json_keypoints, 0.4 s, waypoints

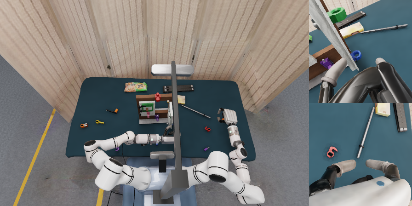R 401 -412 179, 44 29 -85, 90 -17 41, 18, tips 14 96 115, 4 117 149, -8 78 94, -25 82 77, -43 76 77. L 304 -94 192, 80 -30 -52, -45 -87 -21, 49, tips 22 90 125, 44 131 144, 34 75 79, 51 74 70, 61 80 51. Camera -129 49 1255, 51 -2 -86, -2 -100 0
{"right": {"points": [347.8, -447.4, 280.4, 383.7, -409.0, 170.8, 418.2, -415.4, 186.6], "thumb": [14.2, 96.1, 115.1], "index": [4.5, 117.3, 149.2], "middle": [-8.0, 77.6, 94.0], "ring": [-24.7, 81.6, 77.4], "little": [-43.2, 75.6, 77.3]}, "left": {"points": [207.1, -58.7, 253.4, 287.9, -124.2, 184.2, 319.3, -64.2, 198.8], "thumb": [22.4, 89.7, 125.2], "index": [44.4, 131.0, 144.1], "middle": [34.2, 75.4, 78.6], "ring": [50.9, 74.3, 69.8], "little": [60.9, 80.4, 51.1]}}

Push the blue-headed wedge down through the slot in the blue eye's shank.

{"right": {"points": [347.7, -447.7, 280.3, 381.5, -408.8, 169.8, 420.3, -416.0, 187.6], "thumb": [14.2, 96.1, 114.9], "index": [4.5, 116.9, 149.0], "little": [-43.2, 75.6, 77.1]}, "left": {"points": [221.4, -30.8, 230.7, 281.5, -71.0, 132.0, 297.7, -26.6, 135.2], "thumb": [19.7, 93.9, 118.9], "index": [44.3, 118.8, 141.7]}}
